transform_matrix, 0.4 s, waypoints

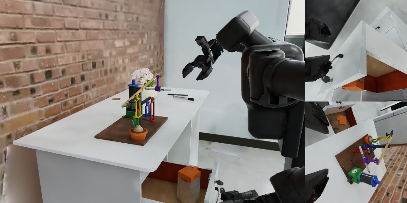R 320 -279 191, 40 69 -61, 87 -50 0, 82. L 69 189 -163, 46 -59 -66, 42 -52 75, 30. Camera 55 958 423, 34 -90 -27, -94 -35 0
right matrix: 0.307 0.866 0.396 0.320 0.529 -0.501 0.685 -0.279 0.791 -0.001 -0.611 0.191; gripper: 0.082
left matrix: 0.785 0.418 0.458 0.069 0.620 -0.517 -0.590 0.189 -0.010 0.747 -0.665 -0.163; gripper: 0.030

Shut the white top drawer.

right matrix: 0.306 0.866 0.395 0.320 0.531 -0.500 0.684 -0.279 0.790 0.000 -0.613 0.191
left matrix: 0.706 0.475 0.525 0.089 0.708 -0.471 -0.526 0.212 -0.002 0.743 -0.669 -0.196; gripper: 0.031
